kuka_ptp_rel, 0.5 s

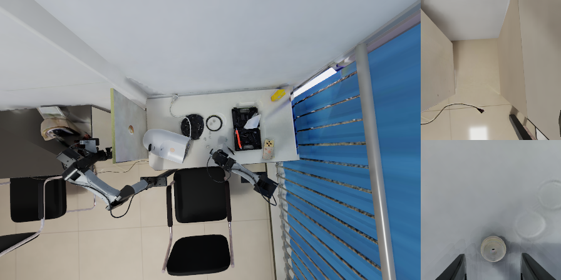R joints 57 93 49 -26 0 0, 180 -119 37, 18 29 -94, 84 -54 0, 38. L joints 41 90 110 -88 19 37, 274 566 319, 48 -1 -88, 0 -100 1, 98. Camera 249 -73 1207, 5 1 -100, -4 -100 -1

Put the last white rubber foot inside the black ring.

R: PTP_REL {A1 -0.05, A2 1.70, A3 -1.49, A4 3.16, A5 -0.02, A6 -0.05}
R: GRIP(38.2)
